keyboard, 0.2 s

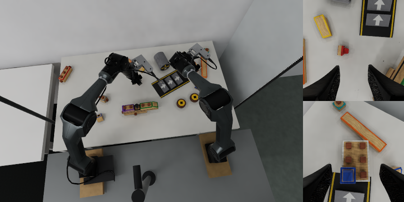R 204 805 535, 40 86 31, 61 0 -79, 81. L -95 764 435, 21 96 21, 60 4 -80, 49. Camera 908, -2 93 37, 100 2 0

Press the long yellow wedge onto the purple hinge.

L> d1 f4 w22 i1 q3 l2
